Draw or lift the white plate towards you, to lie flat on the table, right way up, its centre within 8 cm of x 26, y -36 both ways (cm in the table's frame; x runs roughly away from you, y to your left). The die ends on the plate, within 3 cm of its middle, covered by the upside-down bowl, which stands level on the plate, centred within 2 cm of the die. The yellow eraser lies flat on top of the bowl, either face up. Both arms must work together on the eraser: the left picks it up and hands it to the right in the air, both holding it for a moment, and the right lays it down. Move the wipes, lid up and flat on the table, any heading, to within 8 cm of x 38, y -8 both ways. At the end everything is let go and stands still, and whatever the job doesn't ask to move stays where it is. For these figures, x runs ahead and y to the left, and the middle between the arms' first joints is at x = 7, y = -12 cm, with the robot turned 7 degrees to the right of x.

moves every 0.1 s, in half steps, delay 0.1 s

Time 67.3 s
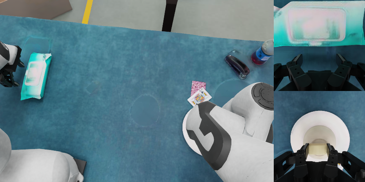C571 R569701283501600496404502528040e536557209 L378718340508600497491498400076e418566287

R496512507 L506500506
R496508507 L506500506
R496504509 L506500506
R499502509 L506500506
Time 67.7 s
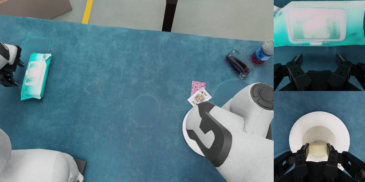C571 R569703283500600495404501528040e537557211 L378718341508600497491498400076e418566287

R499500509 L506500506
R499502509 L504500505
R499502509
R499502509
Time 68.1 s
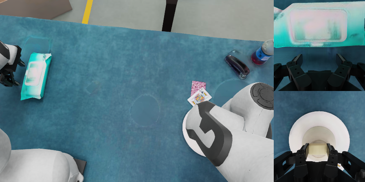C571 R569703283500600495404501528040e537557211 L379718341510600499490500400076e418566287

R499502509
R499502509
R498502506
R499502504
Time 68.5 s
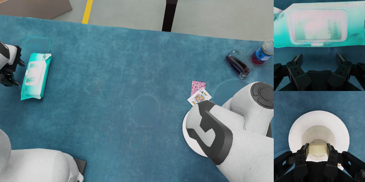C571 R568703284499600495404501528040e538557212 L379718341510600499490500400076e418566287

hold
hold
hold
hold
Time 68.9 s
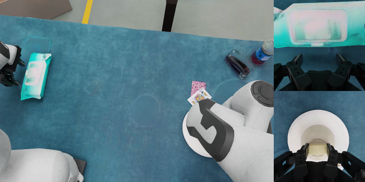C571 R568703284499600494404500528040e538557213 L379718341510600499490500401076e418566287

hold
R501498498500498500523
R501498498500498500523
R501498498500498500523
